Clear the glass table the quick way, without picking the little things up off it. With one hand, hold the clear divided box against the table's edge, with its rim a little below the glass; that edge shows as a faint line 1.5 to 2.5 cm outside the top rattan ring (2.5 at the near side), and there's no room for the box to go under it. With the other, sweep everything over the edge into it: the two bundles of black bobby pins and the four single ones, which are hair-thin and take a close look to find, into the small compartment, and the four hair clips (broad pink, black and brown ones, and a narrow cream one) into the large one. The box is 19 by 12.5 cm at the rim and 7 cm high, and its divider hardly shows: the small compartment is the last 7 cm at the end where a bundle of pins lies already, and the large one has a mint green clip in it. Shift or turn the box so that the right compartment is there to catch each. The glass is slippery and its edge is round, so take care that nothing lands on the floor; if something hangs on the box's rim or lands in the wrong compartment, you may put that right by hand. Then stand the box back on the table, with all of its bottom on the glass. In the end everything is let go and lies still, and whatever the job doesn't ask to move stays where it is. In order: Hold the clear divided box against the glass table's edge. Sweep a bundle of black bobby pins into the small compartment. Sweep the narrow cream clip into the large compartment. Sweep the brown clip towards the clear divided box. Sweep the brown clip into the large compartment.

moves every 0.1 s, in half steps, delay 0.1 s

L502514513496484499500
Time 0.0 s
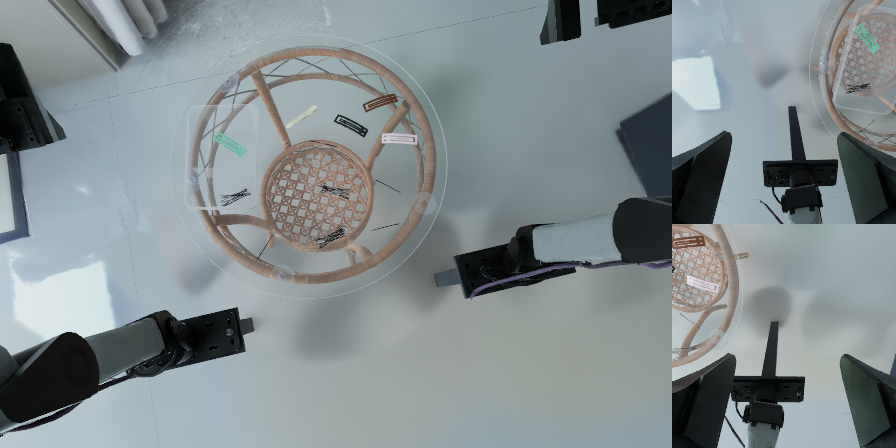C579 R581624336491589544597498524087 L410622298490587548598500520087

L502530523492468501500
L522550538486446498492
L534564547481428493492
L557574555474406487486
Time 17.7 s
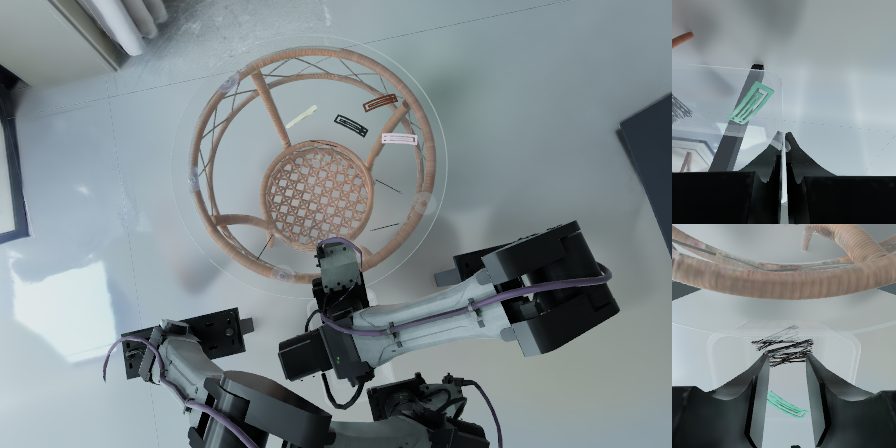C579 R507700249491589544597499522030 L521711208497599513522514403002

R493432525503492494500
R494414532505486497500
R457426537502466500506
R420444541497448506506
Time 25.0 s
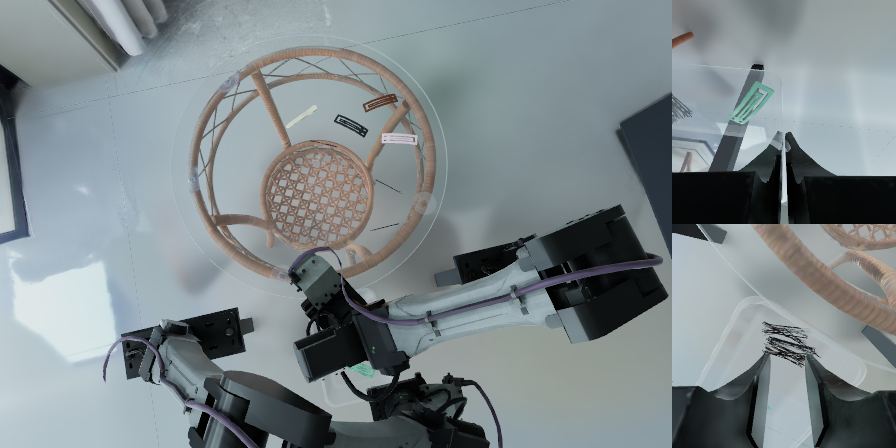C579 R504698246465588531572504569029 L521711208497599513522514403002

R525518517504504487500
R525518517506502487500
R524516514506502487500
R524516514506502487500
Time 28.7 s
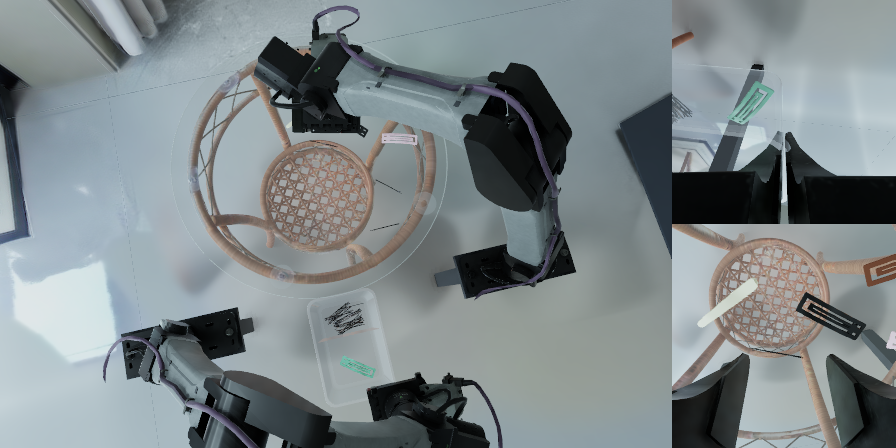C579 R501689332504591541600497497064 L522711208497599513522514403002

R472482511506498511500
R472482511506500511500
R472482511504500511500
R472482511504500511500
R472482511504498511500
R474484510504498511500
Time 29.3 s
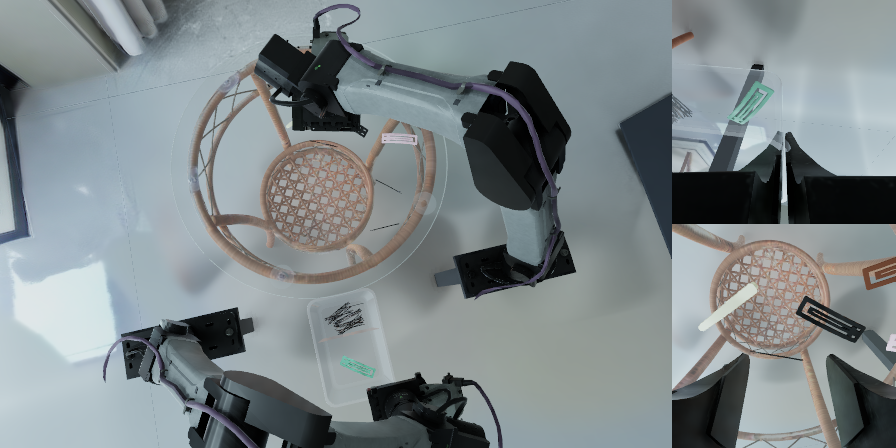C579 R500689333503591541600498496064 L522711208497599513522514403002

R481490505503500507500
R485494503501500506500
R487496502
R492500499
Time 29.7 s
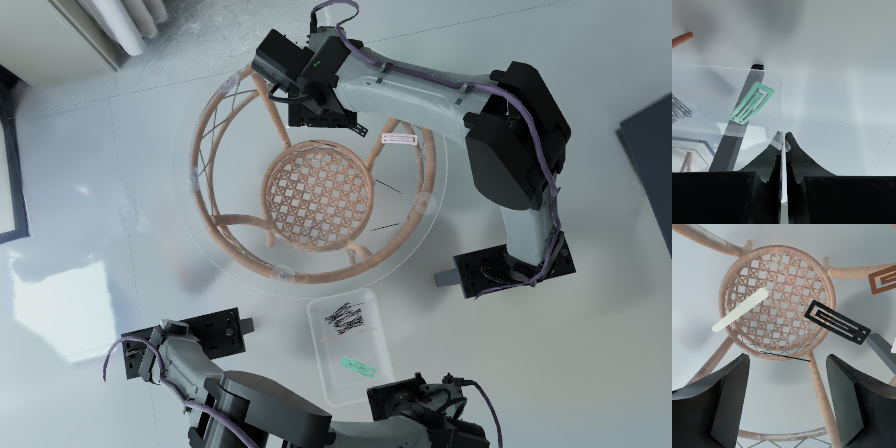C579 R499687334501590543600501496064 L522711208497599513522514403002

R494502497
R496502497
R498502498
hold
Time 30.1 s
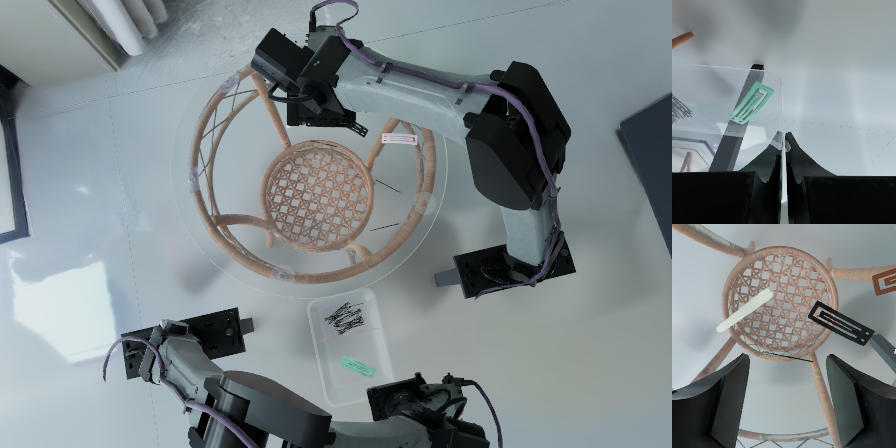C579 R498687334500590543600502497064 L522711208497599513522514403002

hold
hold
hold
R500518498500500498464
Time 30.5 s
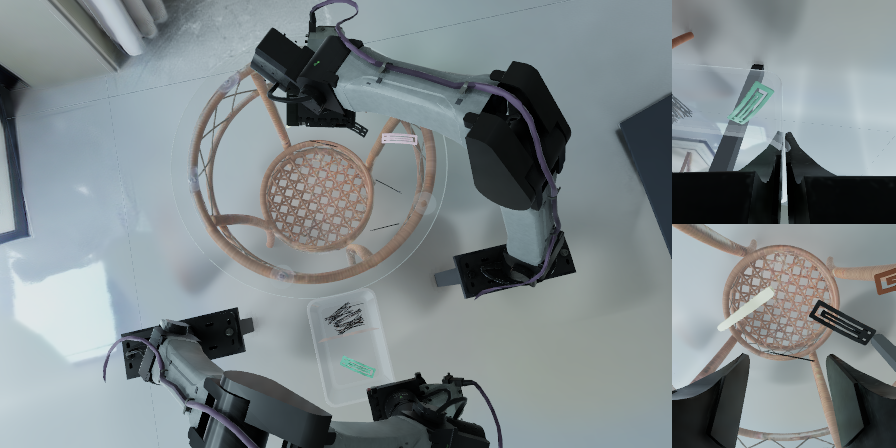C579 R498687334500591542600502497064 L522711208497599513522514403002

R501534496503502494464
R503548496503504492478
R509556495504504491500
R514544492504502491500
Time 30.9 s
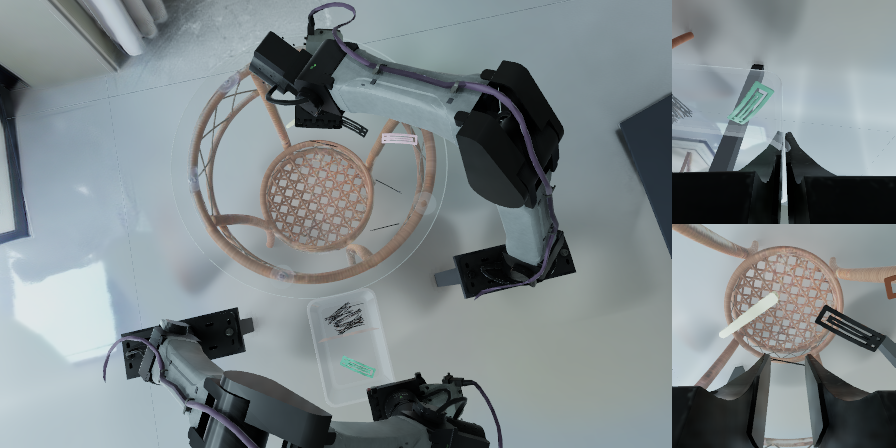C579 R497690335500591542600502495028 L522711208497599513522514403002

R516528493504502491500
R513514496505502493500
R513510498505500493500
R513510496503500492500
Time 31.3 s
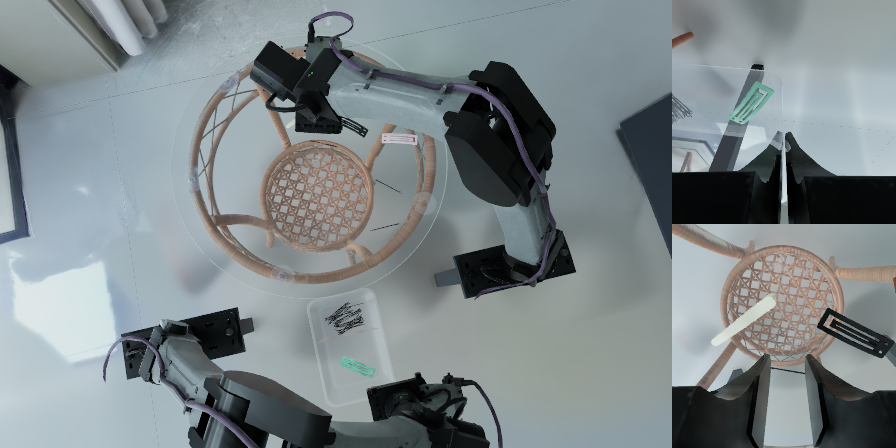C579 R497694334501590543600502494028 L522711208497599513522514403002

R515510495503500492500
R515510495501500492500
R511506496501500494500
R503510496
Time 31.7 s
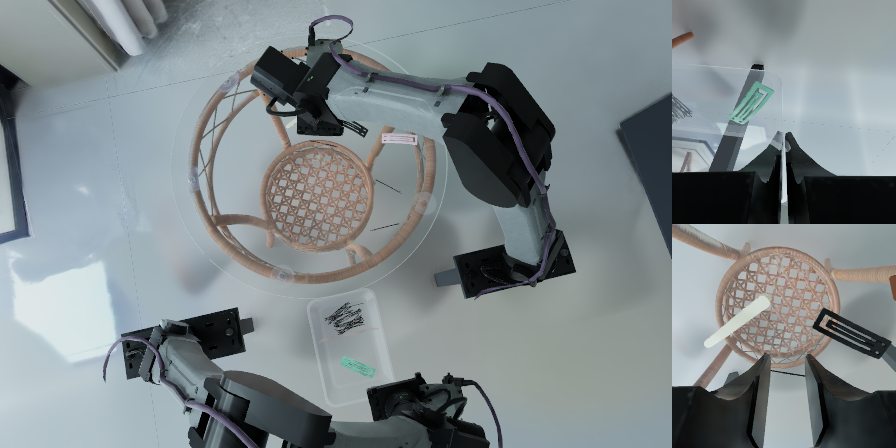C579 R498695334503590544600499495028 L522711208497599513522514403002

R499520492502500500500
R500530486
R499536484
R490508478503500507500
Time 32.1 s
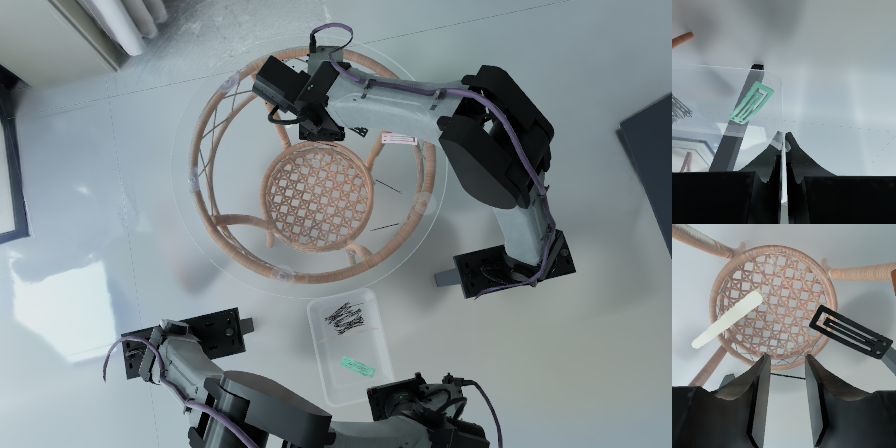C579 R499698332504589545600498495028 L522711208497599513522514403002

R484490465502500511500
R484492444498494510500
R481492422494488509500
R487494400493484507500
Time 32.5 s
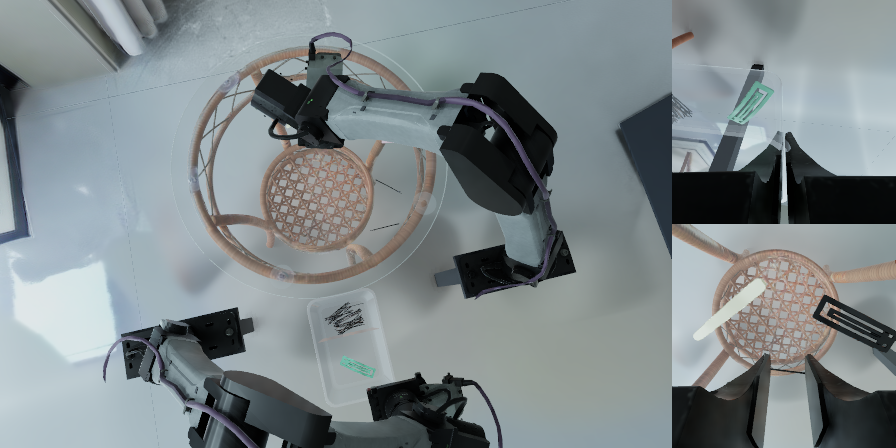C579 R498698329503587549600499495028 L522711208497599513522514403002

R491496389491486506500
R498496374489486506500
R502498362489486504500
R523500350486486498500
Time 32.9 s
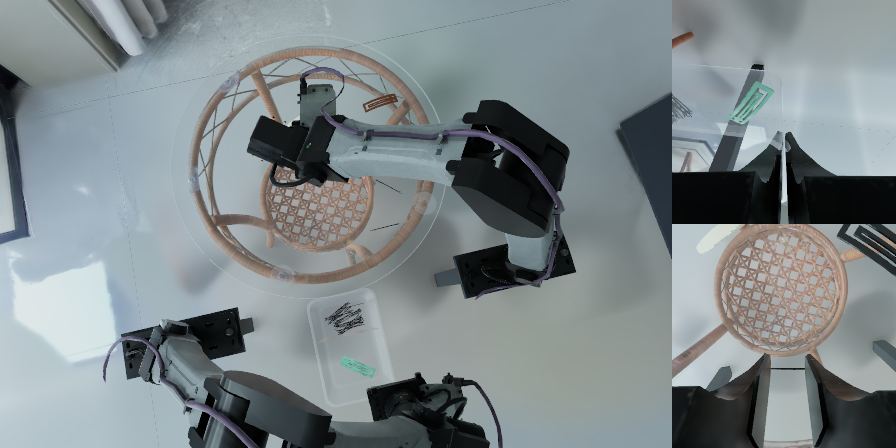C579 R496698314497586550600501505028 L522711208497599513522514403002

R541504341485488491500
R548504342485490491500
R556504343486492489500
R560504344486494489500
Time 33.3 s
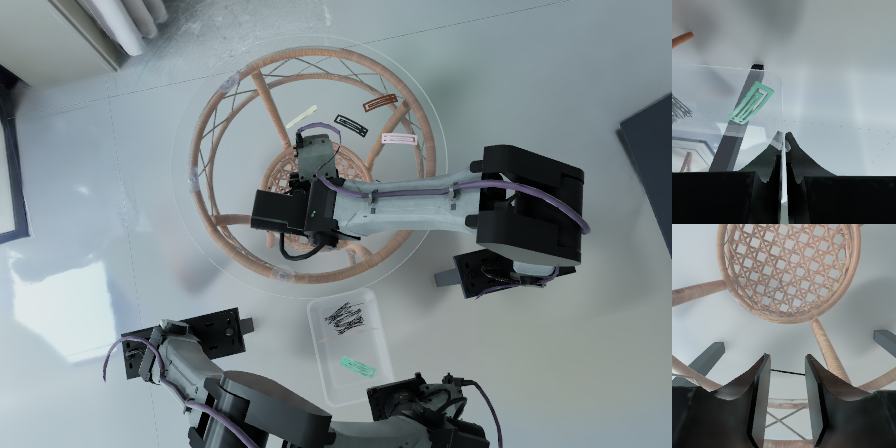C579 R496697291491586551599502515028 L522711208497599513522514403002

R564504347484496487500
R560508348484500487500
R500500500500500500500
R500500500500500500500
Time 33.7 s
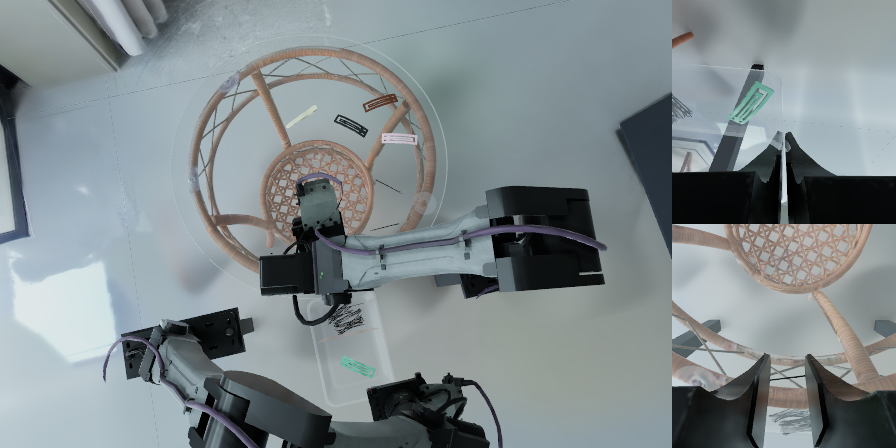C579 R497697276487585551598502521028 L522711208497599513522514403002

R501500492
hold
hold
hold
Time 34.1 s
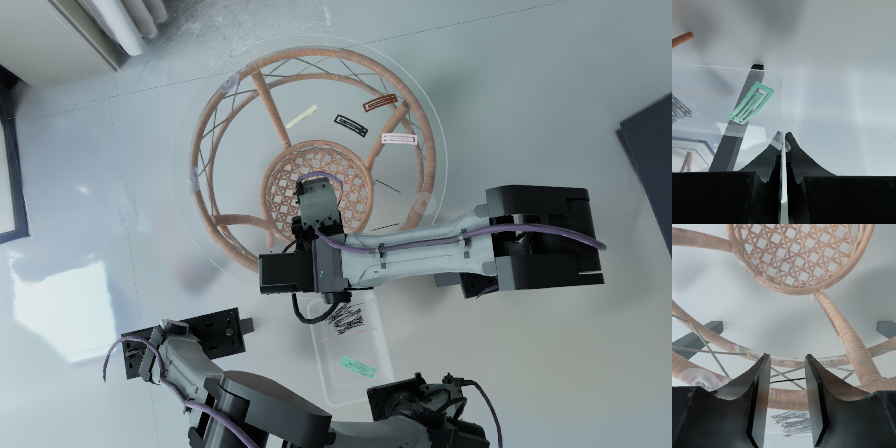C579 R497697276486585551598503522028 L522711208497599513522514403002

hold
R504482501
R506464501
R506448501
R506432501
R500432502
R494438501
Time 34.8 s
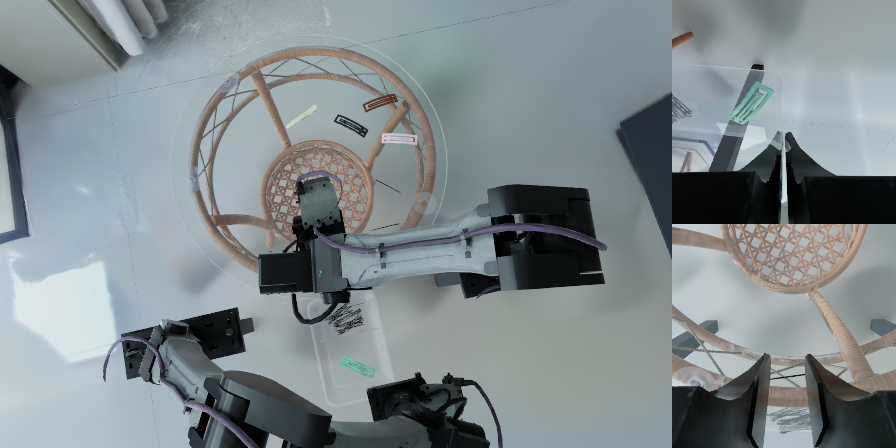C579 R498696276488585551598501522028 L522711208497599513522514403002

R496452501
R500460502
R498462502
R498462502
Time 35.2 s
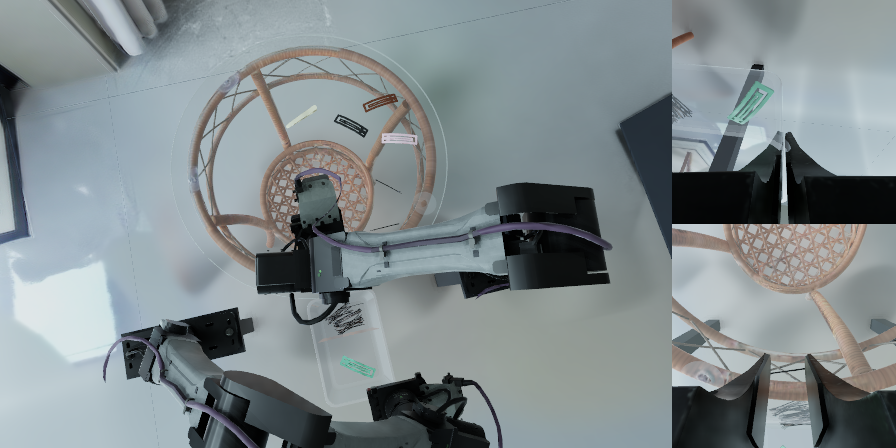C579 R498694276488585551598501522028 L522711208497599513522514403002

R496460501
R496464501
R498474502
R502490500
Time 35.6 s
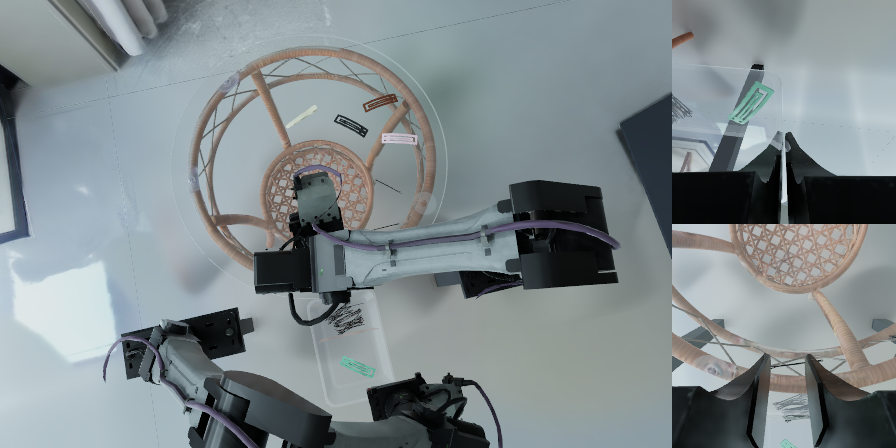C579 R497689276486585551598503522028 L522711208497599513522514403002

R504502501
R502504500
hold
hold
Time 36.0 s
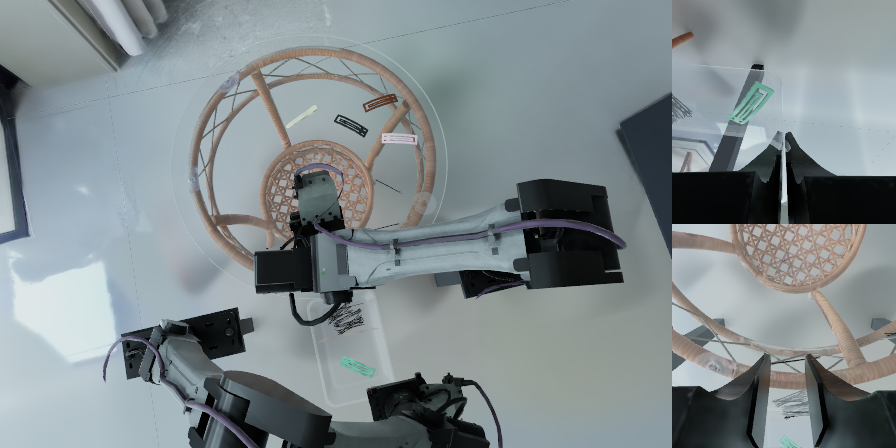C579 R497688276487585551598502522028 L522711208497599513522514403002

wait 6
R500498500
R500486500
R500480500
R500480500
R502484500
R504488501
R504490501
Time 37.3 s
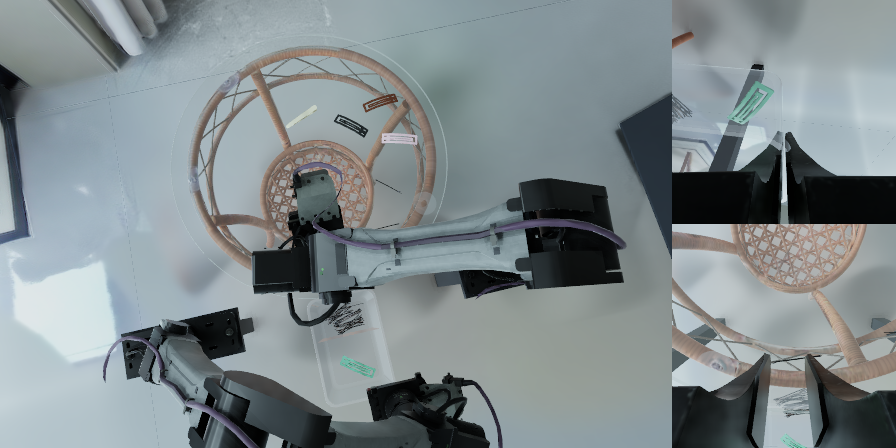C579 R497687276487585551598502522028 L522711208497599513522514403002

R502490500
R502490500
R500490500
R500490500
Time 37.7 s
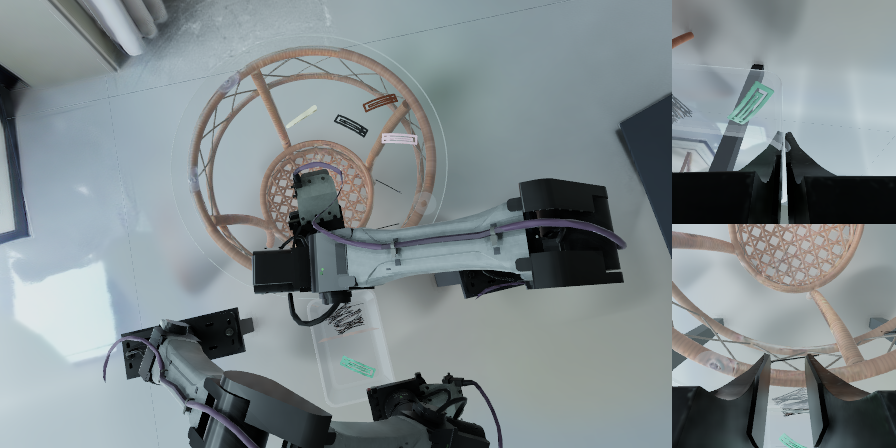C579 R498687276487585551598502522028 L522711208497599513522514403002

R498492500
hold
hold
hold
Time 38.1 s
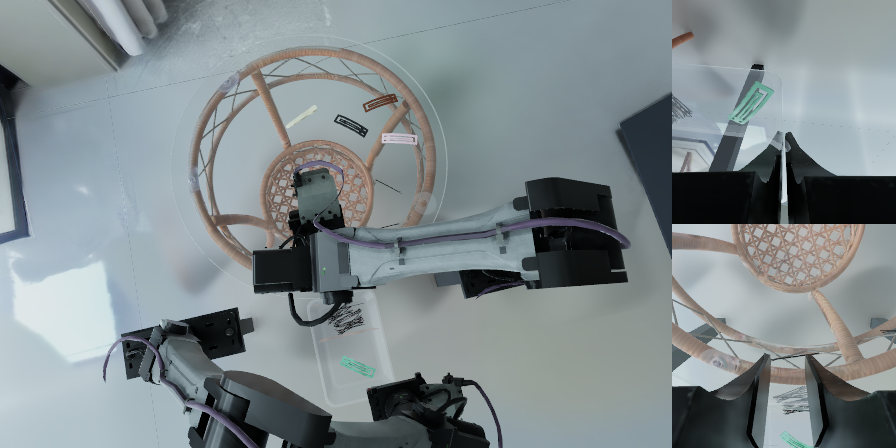C579 R497686276487585551598502522028 L522711208497599513522514403002

hold
R481496505495486505511
R462490509490470512511
R429488524484456520529
R399490541481450525522
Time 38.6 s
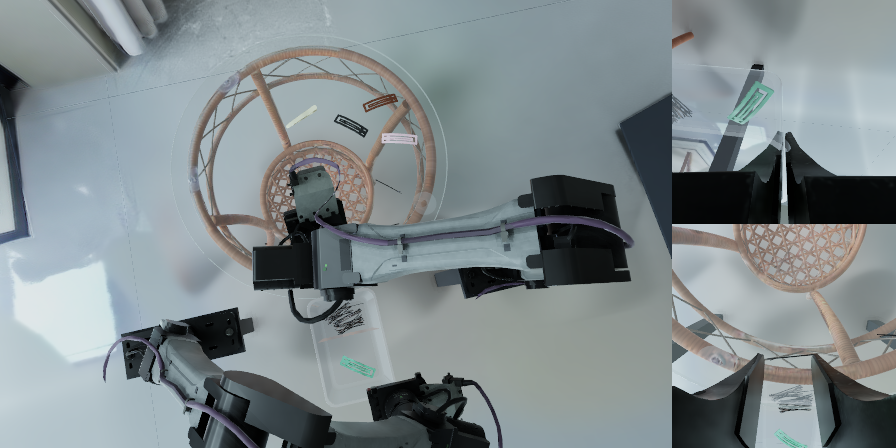C579 R495683278481586547595505530047 L522711208497599513522514403002

R420510539487462516518
R445522525492476509505
R460526505495484505500
R470530495495488503500
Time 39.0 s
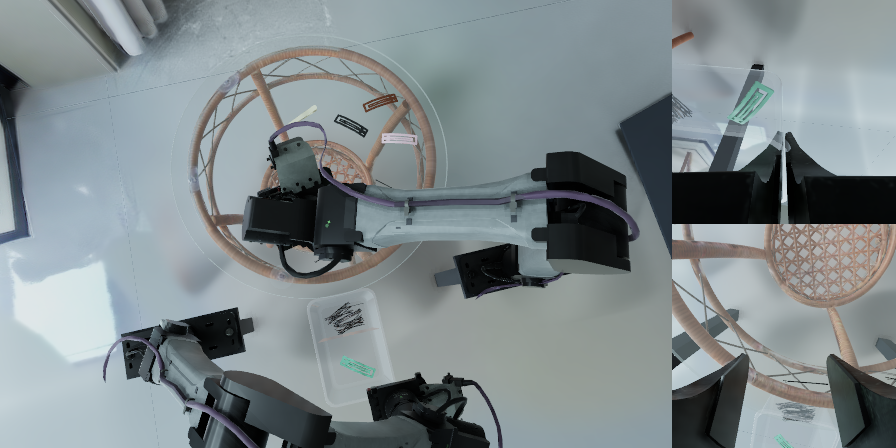C579 R489682285473586542592510539065 L522711208497599513522514403002

R471526493495490503500
R473524493495494505500
R473524493495494505500
R472524495495496505500
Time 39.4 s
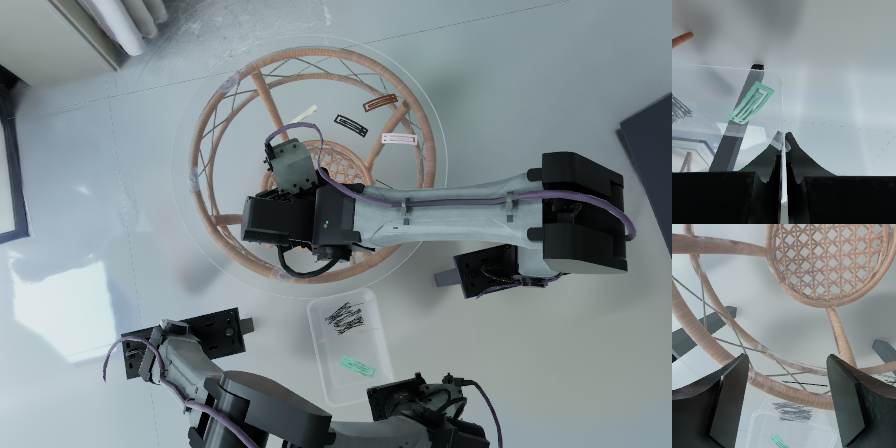C579 R489683285472587541590510542065 L522711208497599513522514403002

R476520496495496505500
R482512497
R488502500
R493500503
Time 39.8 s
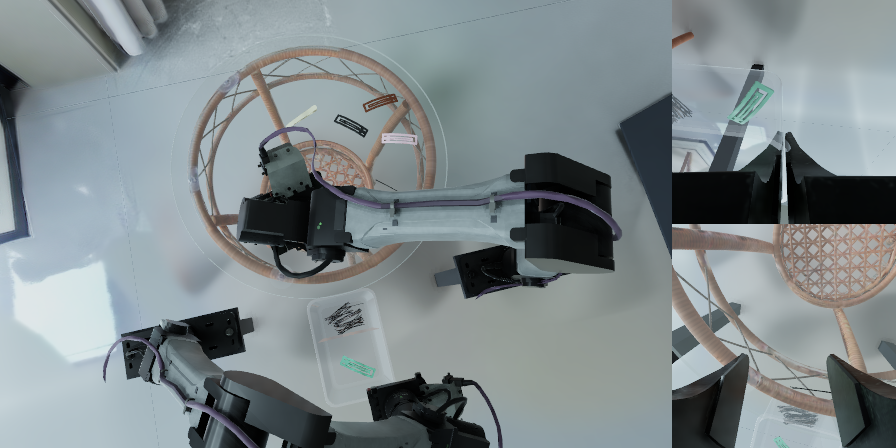C579 R486686283470587539589512543065 L522711208497599513522514403002

hold
R504502503
R506502501
R506504501
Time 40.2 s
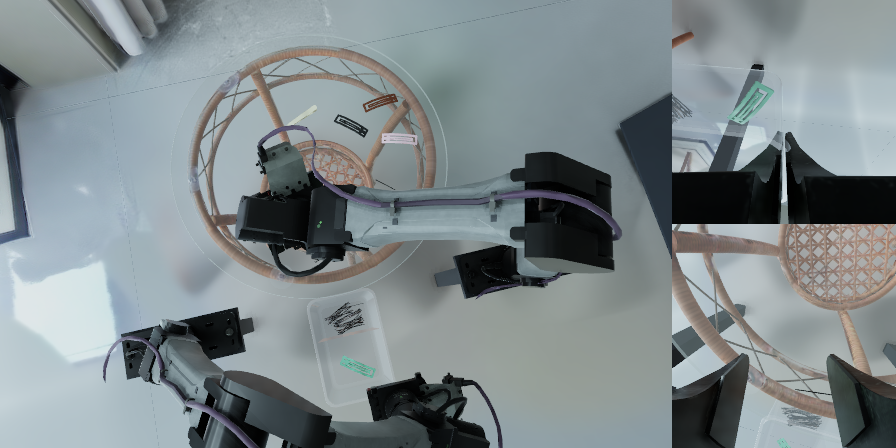C579 R485685284468587538589513543065 L522711208497599513522514403002

R506504501
R504502501
R504502501
R504502501
R504502501
R521520496502502488463
R538538491504502480463
R553554485505502472477
R568564484506504468500
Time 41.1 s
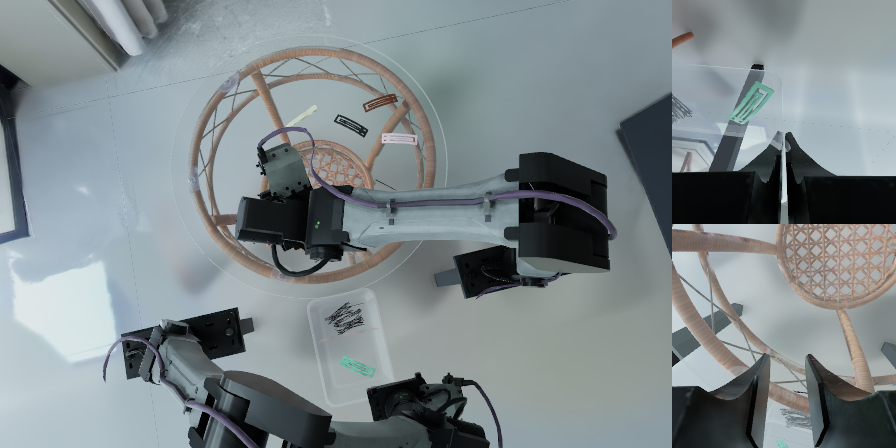C579 R486688284470587538589511543029 L522711208497599513522514403002

R560550484505502472500
R547530488504502480500
R532512493504502489500
R527506495504502491500
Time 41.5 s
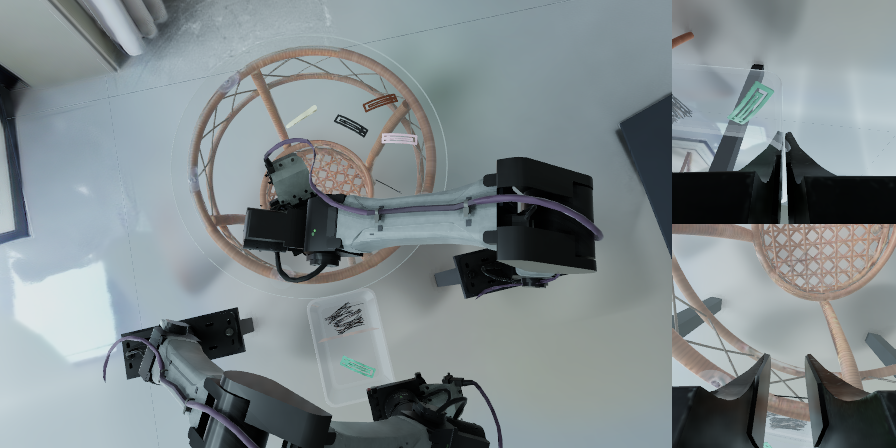C579 R490694283478590539590504543028 L522711208497599513522514403002

R525506494504502491500
R525506494504502491500
R523504494503502492500
R517504495503502494500
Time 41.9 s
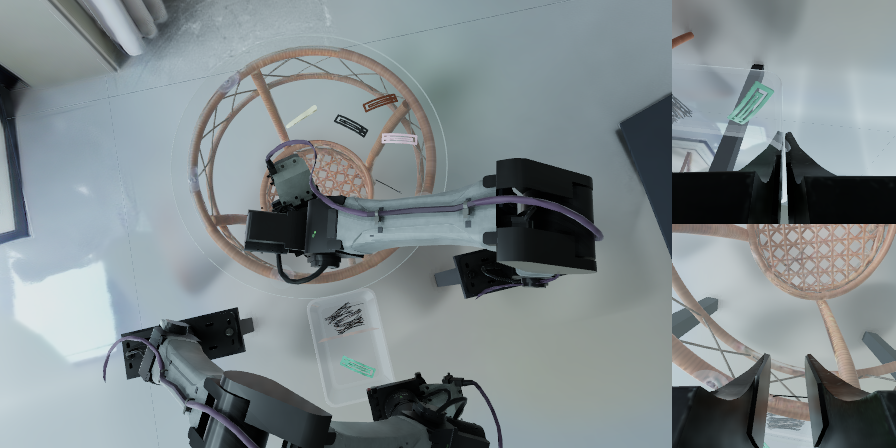C579 R492694282480590540590501543028 L522711208497599513522514403002

R500502490501502504500
R481500480501502514500
R487516469501502514500
R490526464500502512500
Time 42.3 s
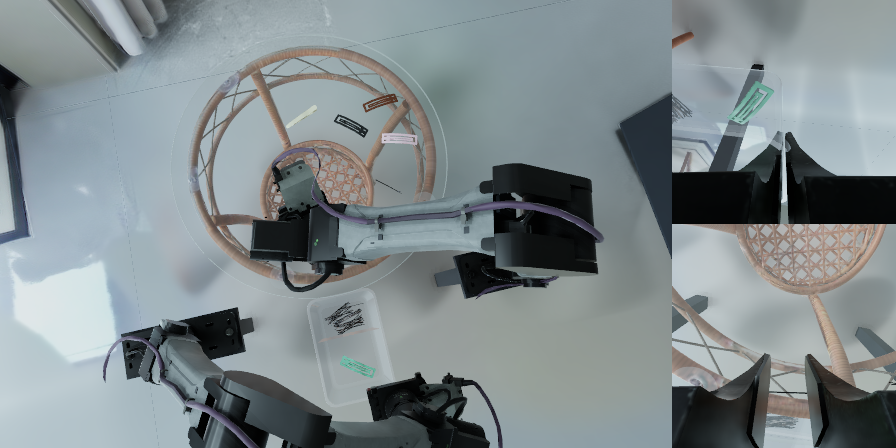C579 R495697280483590541591498542028 L521711208497599513522514403002

R503508458500506512500
R519496449495510507500
R527494428491518506500
R533492417489526506500
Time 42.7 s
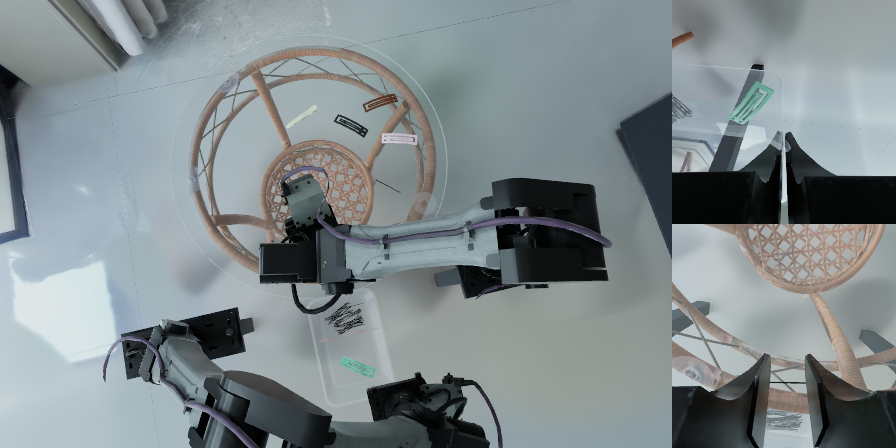C579 R497698275482587545592499539028 L521711208497599513522514403002

R530498420489534502500
R528504424490542500500
R523504429490532498500
R517504428490520498500
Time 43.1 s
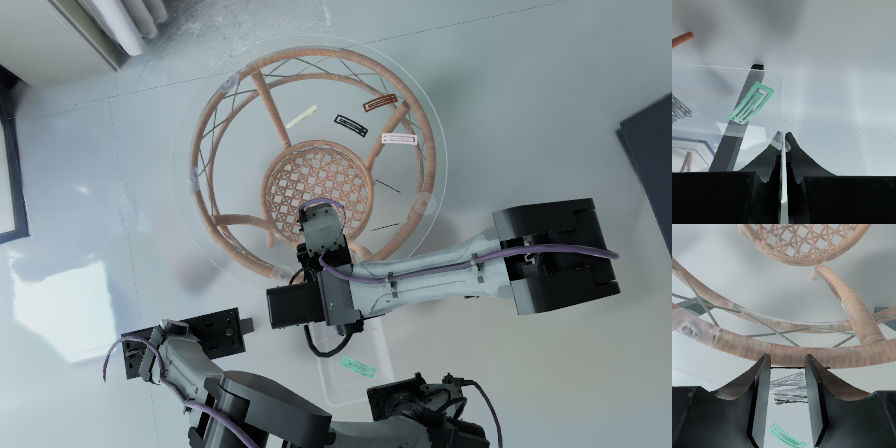C579 R501697262486588546597502525028 L521711208497599513522514403002

R519504414489512496500
R523506396487506496500
R526512423491504492500
R529518463496502489500
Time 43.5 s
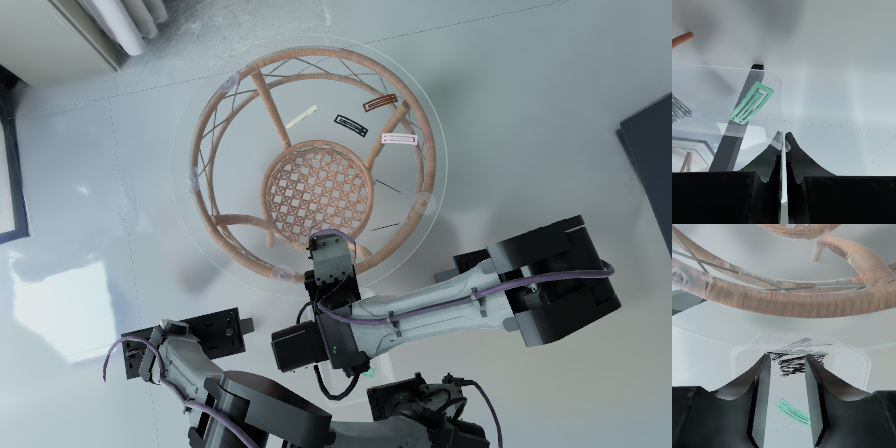C579 R504698250486588545597503524028 L521711208497599513522514403002

R519512493497506491500
R511508504499506492500
R511508504497504491500
R511508504497502491500
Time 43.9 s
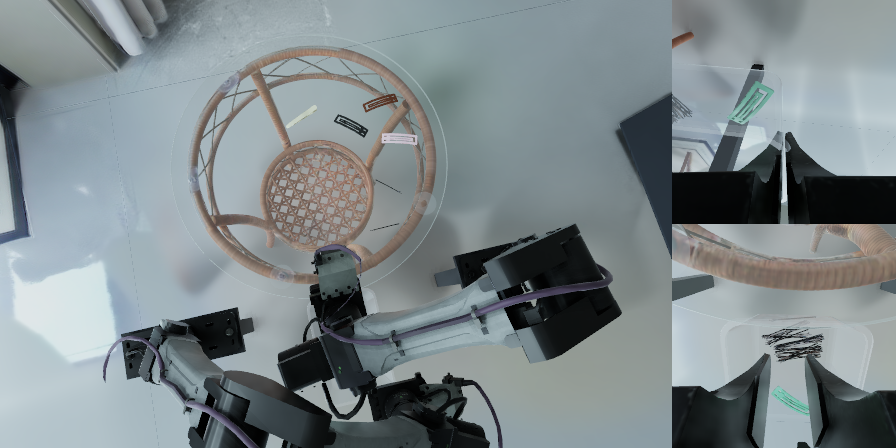C579 R505699247488589545597502524028 L521711208497599513522514403002

R510506502497502493500
R508506501497502493500
R508506501497502493500
R506504503
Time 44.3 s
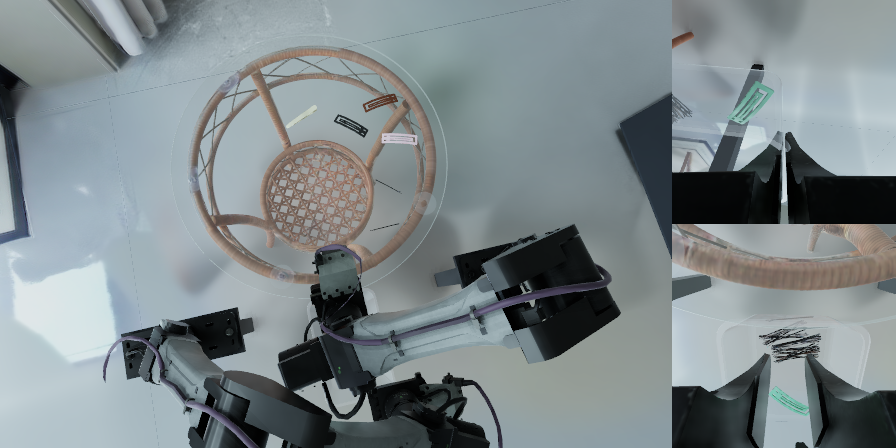C579 R506699247489589545597500523028 L521711208497599513522514403002

R502502502
hold
hold
R496498497
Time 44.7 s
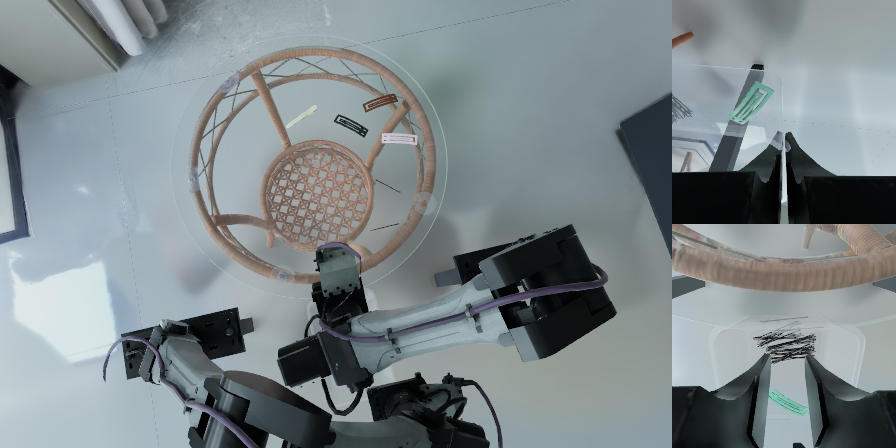C579 R507700248491589544597499522028 L521711208497599513522514403002

R496498497
R496498499
R496498499
R496498499
R496498499
R496498499
R491470505500498502500
R486444512499496504500
R485418528501496506500
R491402541503498507500
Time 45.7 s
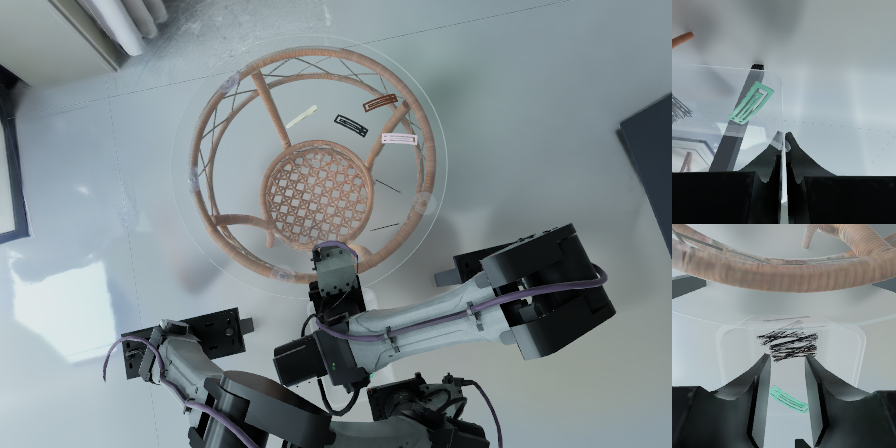C579 R506698248492590544597498522028 L521711208497599513522514403002

R503418576502504513506 L495504483501498506499
R510442605503508517506 L489508470504494513499
R528470641505514515511 L512508478501488514499
R533488658506516513508 L532510490502480513499
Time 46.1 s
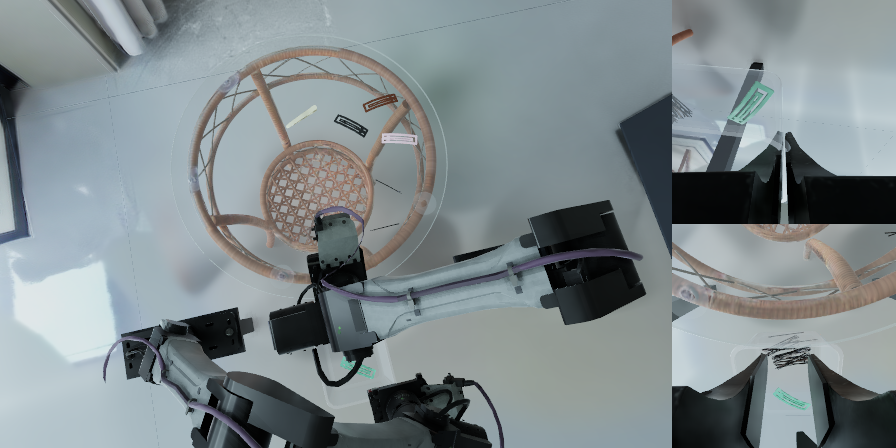C579 R507688260492590543599501517035 L522711207495599514523515404002

R523492656503516517512 L551506509500476512499
R516490651500514520507 L561504523500472512499
R514486651502512523511 L564504538500470512499
R513486653504512523508 L559504543500470512499
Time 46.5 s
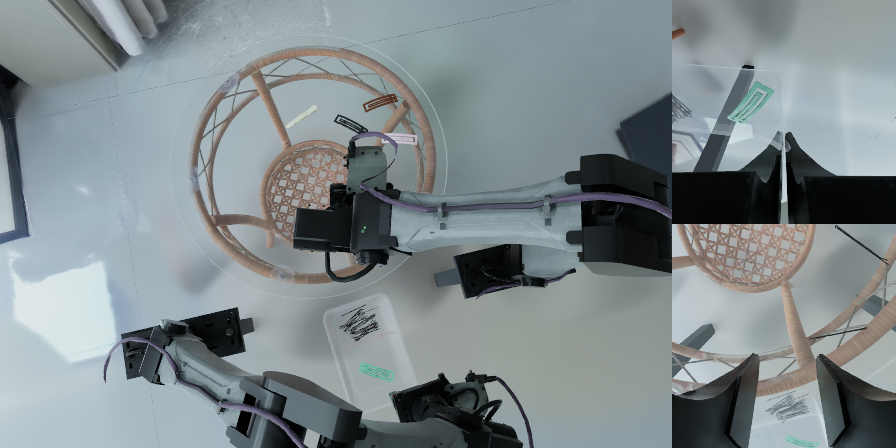C579 R516688287499590544600501500048 L534712207493599513532515406002

R504484659506512523512 L550506539500472512499
R495484664508512524507 L547506535498476512499
R491492645510508522507 L527506533498486510499
R483498629513504521500 L509508532498494510499
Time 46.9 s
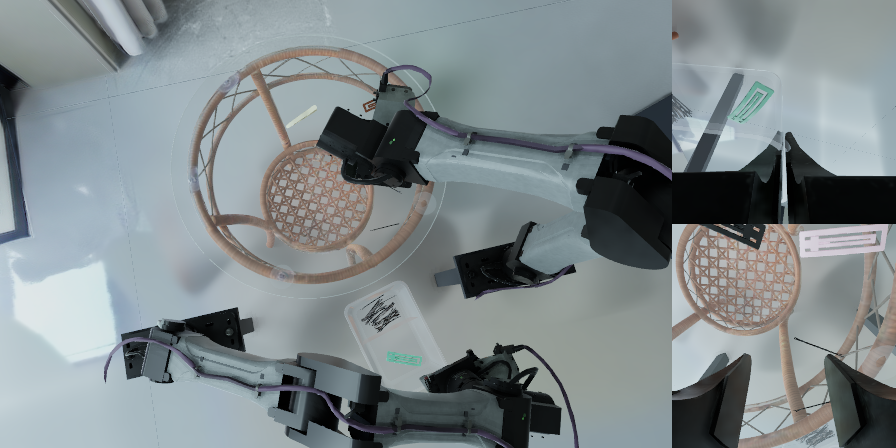C579 R523688312503590543599504485061 L548713214494599512544514411002

R488512581508500512500 L489496528499498508499
R498522546505500505500 L492488525500500500499
R490512523507498507500 L493490515
R483502517508498510500 L497490508
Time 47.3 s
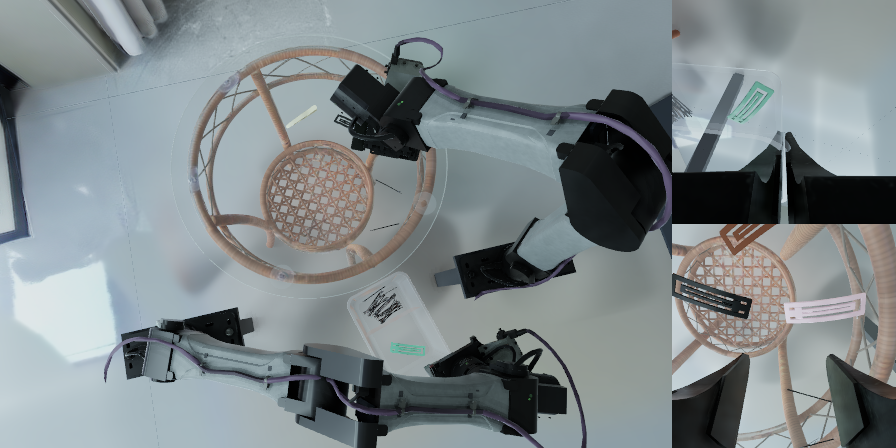C579 R527692323506590542598502481064 L548714219490599512547516413002

R481498515508498512500 L514476502499502492499
R481498513508498510500 L516472503500502490499
R481498513508498510500 L516472503500502490499
R483498513508498510500 L516472503500502490499
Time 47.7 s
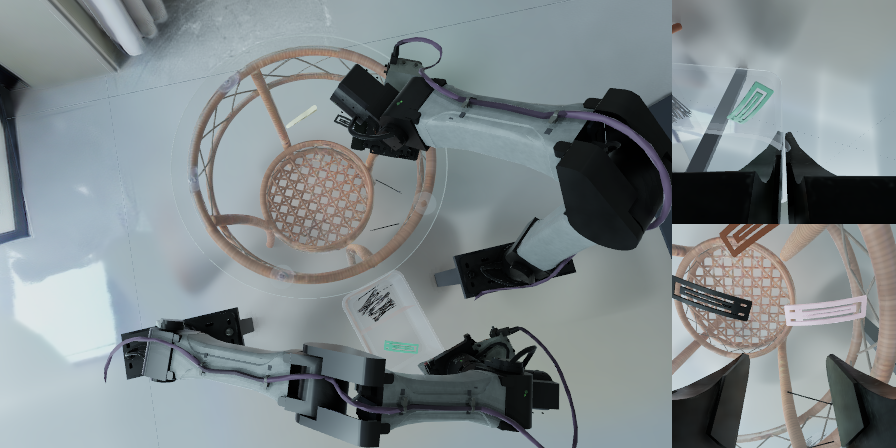C579 R527692323506590543598503481064 L547715219488599512546516413002

R484498511506498509500 L514474502500502490499
R488498510505500507500 L512480502499502492499
R491496506505500507500 L506490503
R495496503
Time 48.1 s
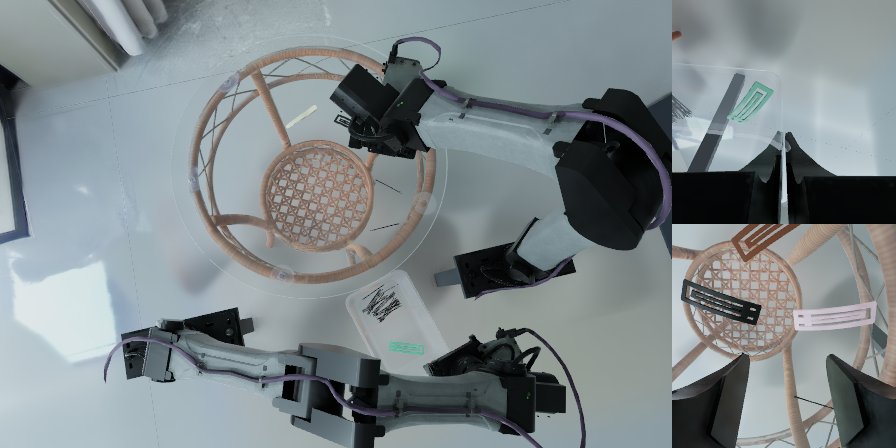C579 R525692325503589545598506482064 L549711219493599512546514412002

R498498502 L498508502
R498494502 L498506502
R498492502 L500504500
R498492500 L500504500
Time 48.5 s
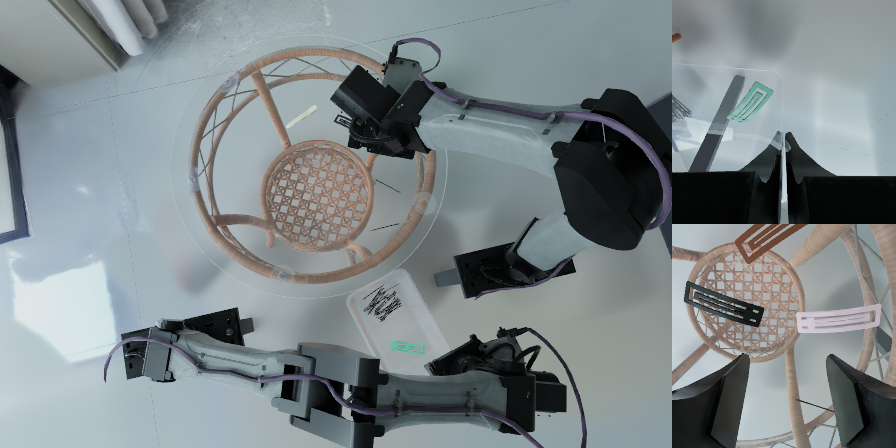C579 R525693325502589545598507482064 L549711219493599512546513412002

R500492500 L498504500
R500494500 L498504500
R500494500 L498504500
L498504500
L498504500
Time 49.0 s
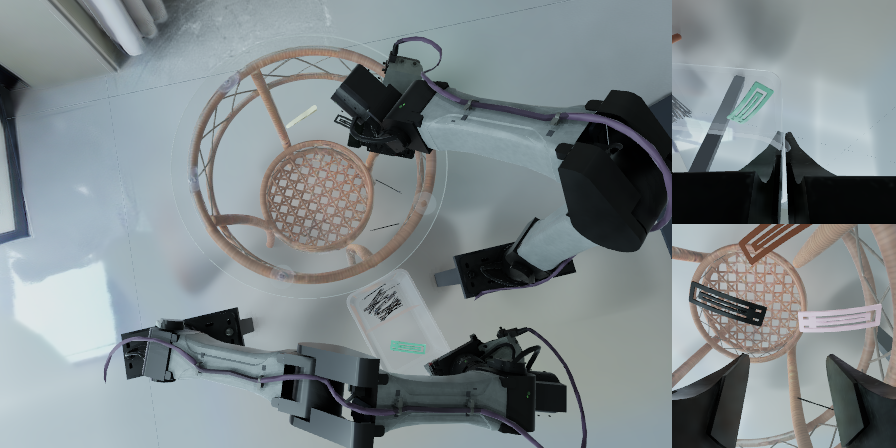C579 R524692325501589546598508482064 L549711219494599512546513412002

L498504500
R515508486497500493464 L498504500
R529514473496502489464 L498504500
R544522461495502483478 L498504500
